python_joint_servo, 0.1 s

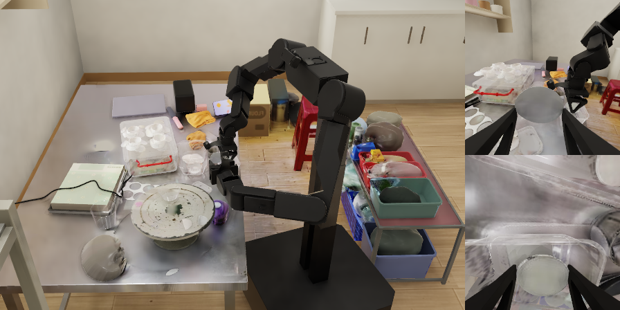R joints -20 51 69 -116 -63 -64 58, 244 -265 36, 4 -3 -100, -5 -100 3, 56. L joints 27 -24 -42 82 33 -57 3, 366 -23 212, -1 -100 2, -100 1 0, 51. Camera 835 1418 1278, -29 -77 -56, -94 35 0
right.servo_j([-0.343, 0.897, 1.205, -2.032, -1.104, -1.110, 1.011])
right.gripper.move(0.056)
left.servo_j([0.468, -0.424, -0.734, 1.436, 0.581, -0.993, 0.060])
left.gripper.move(0.051)

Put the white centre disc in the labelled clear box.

right.servo_j([-0.322, 0.856, 1.187, -1.987, -1.107, -1.084, 0.964])
right.gripper.move(0.052)
left.gripper.move(0.046)
